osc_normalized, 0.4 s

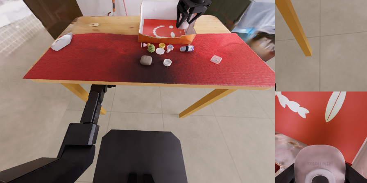R 707 -172 93, 20 7 -98, 37 -93 1, 50. L 618 257 -210, 87 6 -50, -2 -99 -15, 99. Base. Camera 219 23 286, 50 2 -86, 4 -100 0

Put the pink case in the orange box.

[0.206, 0.070, -0.184, 0.001, 0.002, -0.186, 0.23, 0.000, 0.000, 0.000, 0.000, 0.000, 0.000, -0.98, 0.000, 0.000, 0.002]
